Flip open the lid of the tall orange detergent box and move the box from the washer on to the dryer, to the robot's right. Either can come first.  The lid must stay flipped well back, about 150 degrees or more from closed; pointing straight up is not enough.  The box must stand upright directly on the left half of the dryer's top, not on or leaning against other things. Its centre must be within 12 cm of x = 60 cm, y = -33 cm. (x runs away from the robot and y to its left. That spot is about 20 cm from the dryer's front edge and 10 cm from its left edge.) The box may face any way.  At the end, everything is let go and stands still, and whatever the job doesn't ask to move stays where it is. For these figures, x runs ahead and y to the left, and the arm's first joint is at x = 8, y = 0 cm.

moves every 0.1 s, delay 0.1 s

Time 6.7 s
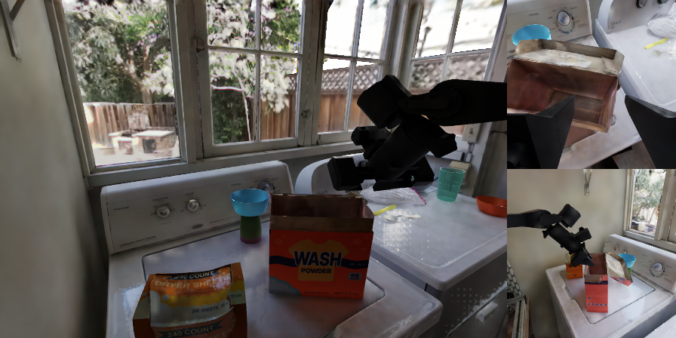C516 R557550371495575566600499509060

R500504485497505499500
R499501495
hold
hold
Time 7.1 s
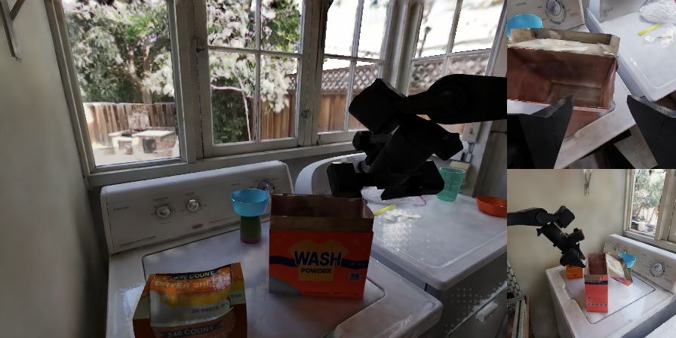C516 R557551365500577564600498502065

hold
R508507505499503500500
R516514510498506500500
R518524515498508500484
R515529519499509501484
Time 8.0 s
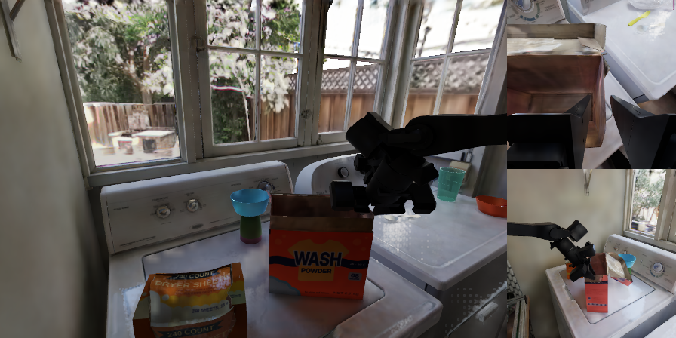C516 R564565375509578562599498488026

R501509507500500500472
R500504502500500500484
R500500500500500500490
hold
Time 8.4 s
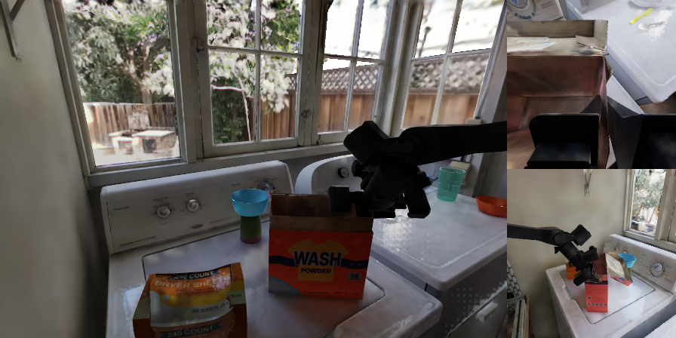C516 R564569378509578562599498488001

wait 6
R501492500
R501483500
R507480502
R514480505500502500499
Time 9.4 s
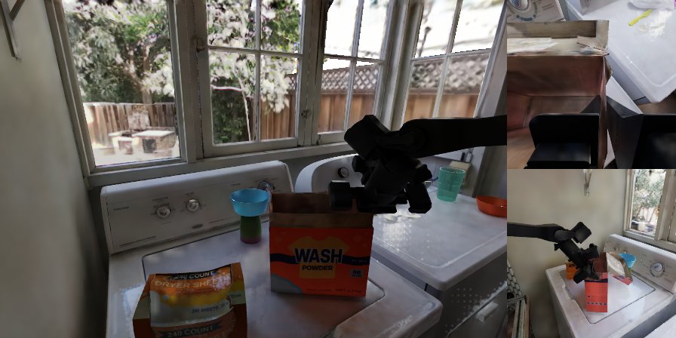C516 R565565378509579561599498488001

R510488504
R503495501
hold
hold
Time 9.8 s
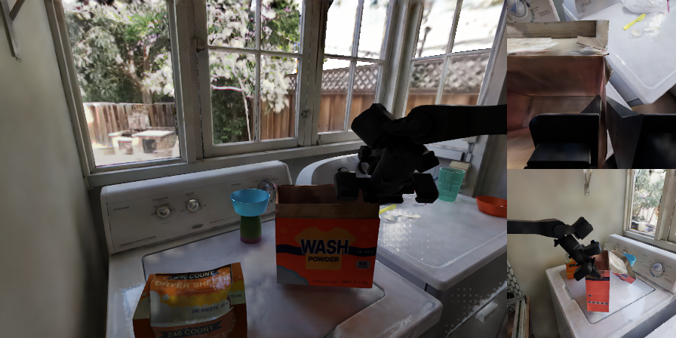C516 R568561379510579561599497487001

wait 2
R512495504500501500499
R525491508500503500499
R540491513501506500499
R550493515501508500499
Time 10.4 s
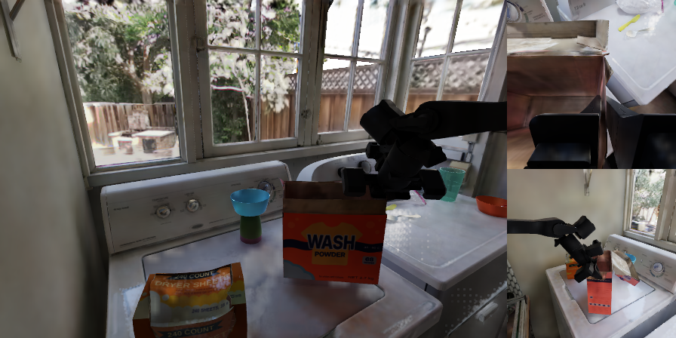C516 R575559381512579560599497484001

R556497517500509500499
R558498518500509500499
R558499518500510500499
R558500518500512500499
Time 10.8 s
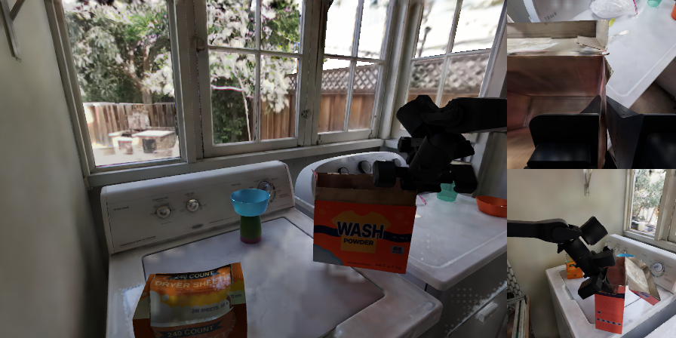C516 R597558388520579558596498471001

R558500517500513500499
R558500518500513500499
R558500518500514500499
R558500519500515500499
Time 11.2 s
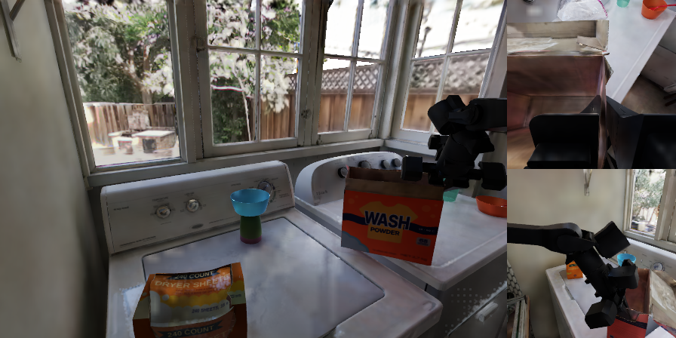C516 R620559395530579554589498454001

R556500520500514500499
R555500520500514500499
R547505518500512500499
R540510516500510500499
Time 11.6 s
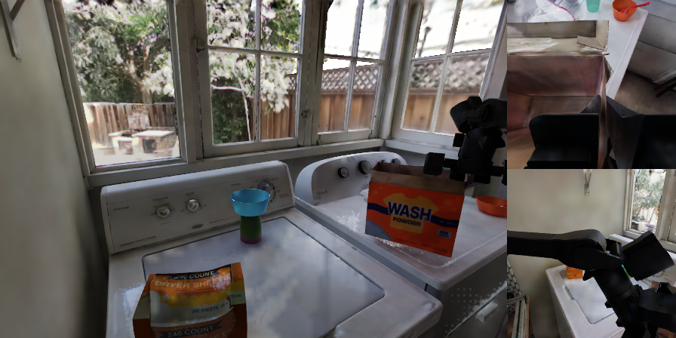C516 R643560403540579547578498438001

R524518510500505500499
R510523505
R502523501
R500517501
